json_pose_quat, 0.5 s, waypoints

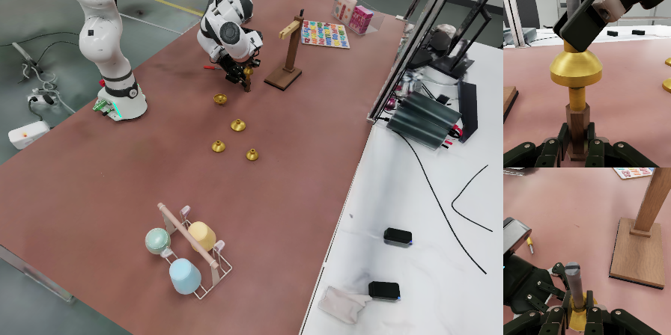R 378 -124 141, -9 69 -72, 99 14 2, 19. L 370 -119 33, 90 -29 -32, -30 -95 1, 25. Camera 848 -1136 859, -22 56 -80, 89 45 7
{"right": {"position": [0.378, -0.124, 0.141], "rotation": [0.280, -0.604, -0.702, -0.252], "gripper": 0.019}, "left": {"position": [0.370, -0.119, 0.033], "rotation": [0.094, 0.804, -0.122, 0.574], "gripper": 0.025}}

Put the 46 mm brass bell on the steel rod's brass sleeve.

{"right": {"position": [0.379, -0.123, 0.119], "rotation": [0.282, -0.609, -0.697, -0.253], "gripper": 0.000}, "left": {"position": [0.370, -0.120, 0.033], "rotation": [0.095, 0.805, -0.121, 0.573], "gripper": 0.000}}
